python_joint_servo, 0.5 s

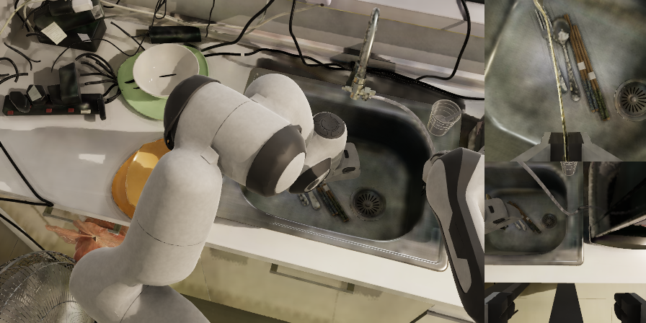R joints 0 -43 0 -156 1 117 45, 330 -249 539, 7 1 -100, -1 -100 -2, 78. L joints -20 36 -5 -130 9 166 -11, 457 14 178, 0 -2 -100, 38 -92 2, 3. Camera -144 44 1415, 44 11 -89, 25 -97 0
right.servo_j([0.001, -0.759, -0.006, -2.731, 0.014, 2.040, 0.784])
right.gripper.move(0.078)
left.servo_j([-0.357, 0.626, -0.088, -2.274, 0.155, 2.903, -0.188])
left.gripper.move(0.003)

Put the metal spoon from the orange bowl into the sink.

left.servo_j([-0.414, 0.906, -0.045, -2.046, 0.162, 2.947, -0.202])
left.gripper.move(0.000)
